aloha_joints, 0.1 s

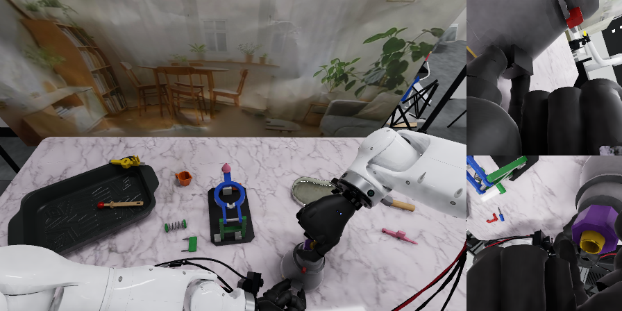R joints -18 -33 -5 -85 -127 -33 -86, 342 -187 163, 0 0 -100, 47 -88 0, 52, tips -31 -116 189, -15 -188 202, -24 -135 99, -2 -129 88, 10 -129 84. L joints 44 -71 20 -83 157 14 8, 277 -166 29, 74 -45 -49, -52 -86 0, 15, tips -9 143 195, 2 160 183, -23 135 90, -9 132 79, 7 126 76. Camera 96 -11 705, 68 0 -73, 0 -100 1
[0.772, -1.238, 0.347, -1.441, 2.733, 0.242, 0.140, 0.17, -0.009, 0.143, 0.195, 0.002, 0.160, 0.183, -0.023, 0.135, 0.090, -0.009, 0.132, 0.079, 0.007, 0.126, 0.076, -0.307, -0.582, -0.086, -1.486, -2.214, -0.582, -1.493, 0.55, -0.031, -0.116, 0.189, -0.015, -0.188, 0.202, -0.024, -0.135, 0.099, -0.002, -0.129, 0.088, 0.010, -0.129, 0.084]

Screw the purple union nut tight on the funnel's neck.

[0.773, -1.237, 0.349, -1.440, 2.729, 0.237, 0.143, 0.01, -0.009, 0.144, 0.195, 0.002, 0.160, 0.183, -0.023, 0.135, 0.090, -0.009, 0.132, 0.079, 0.007, 0.126, 0.076, -0.320, -0.603, -0.093, -1.458, -2.216, -0.566, -1.484, 0.58, -0.031, -0.116, 0.189, -0.014, -0.187, 0.202, -0.024, -0.135, 0.099, -0.002, -0.129, 0.088, 0.010, -0.129, 0.084]
